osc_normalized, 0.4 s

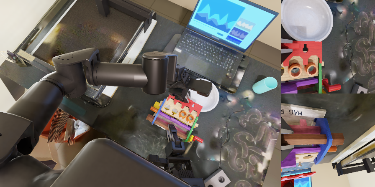R 286 -72 89, 75 50 -43, 49 0 87, 20. L 427 -65 165, 1 -50 -87, -100 0 -2, 10. Camera 166 16 899, 24 13 -96, 49 -87 0

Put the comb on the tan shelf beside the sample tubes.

[0.000, 0.000, 0.000, 0.000, 0.000, 0.000, 1.00, -0.002, -0.003, -0.004, 0.001, 0.007, -0.002, 1.00]
